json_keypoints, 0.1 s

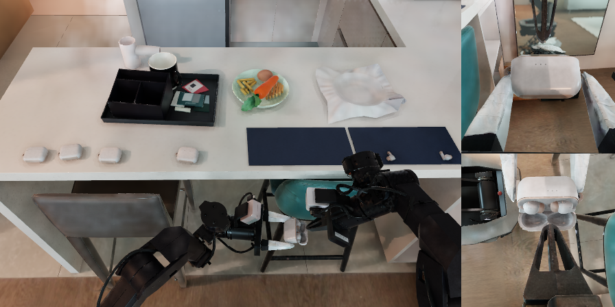R 333 -179 63, 3 58 -81, 100 -7 -1, 0. L 337 -132 31, -7 -100 7, -100 7 2, 60. Camera 1 2 749, 62 1 -79, 4 -100 1
{"right": {"points": [328.8, -249.1, 160.3, 322.9, -178.3, 63.2, 342.8, -179.7, 63.0]}, "left": {"points": [345.1, -13.0, 23.3, 297.1, -129.6, 32.2, 376.4, -135.3, 30.7]}}

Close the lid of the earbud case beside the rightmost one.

{"right": {"points": [328.5, -249.0, 160.4, 322.4, -178.2, 63.2, 342.4, -179.6, 63.0]}, "left": {"points": [344.8, -13.5, 21.2, 317.9, -131.7, 30.2, 357.0, -134.2, 29.4]}}
